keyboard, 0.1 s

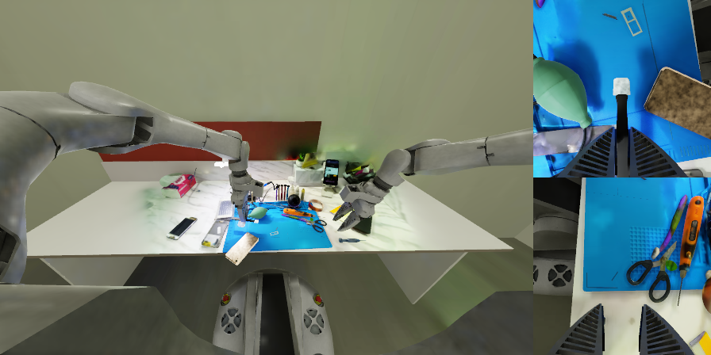R 311 504 479, -30 94 16, -2 -18 98, 44. L -106 524 533, 0 100 1, -17 1 -99, 14. Base. Camera 592, 0 50 87, 100 0 0

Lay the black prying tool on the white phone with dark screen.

R> a13 r1 w4 q1 z6 L> a15 w1 q2 x14
